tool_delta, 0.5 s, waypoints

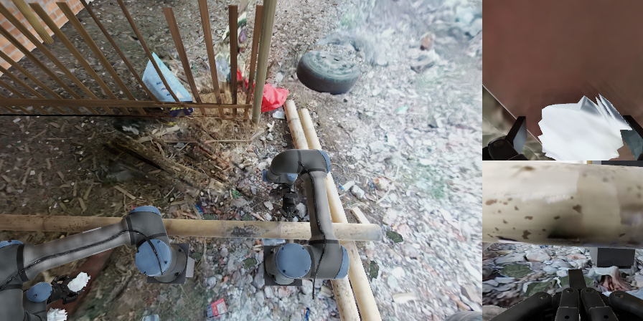R 333 1352 337, -5 -1 -100, -100 0 5, 1. L -848 1370 3, 29 91 31, -74 1 67, 88. Camera 1445, 2 87 50, 100 -2 0

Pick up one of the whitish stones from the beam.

R500500508500500500499 L498500495500500500500
